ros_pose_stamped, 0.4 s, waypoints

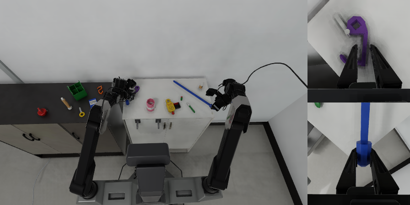R 419 -403 54, 18 19 -97, 71 -71 -1, 22. L 570 101 22, 58 -44 -69, -71 -69 -15, 22. Camera -81 -7 958, 52 -3 -86, -4 -100 1
right_pose: {position: {x: 0.4188, y: -0.4034, z: 0.0544}, orientation: {x: -0.916, y: -0.379, z: -0.120, w: 0.055}}
right_gripper: {position: 0.0219}
left_pose: {position: {x: 0.5696, y: 0.1008, z: 0.0220}, orientation: {x: 0.835, y: -0.381, z: 0.386, w: 0.088}}
left_gripper: {position: 0.0219}

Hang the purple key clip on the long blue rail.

right_pose: {position: {x: 0.4189, y: -0.4031, z: 0.0544}, orientation: {x: -0.916, y: -0.379, z: -0.120, w: 0.055}}
right_gripper: {position: 0.0000}
left_pose: {position: {x: 0.5781, y: 0.0921, z: 0.0152}, orientation: {x: 0.834, y: -0.381, z: 0.389, w: 0.087}}
left_gripper: {position: 0.0000}
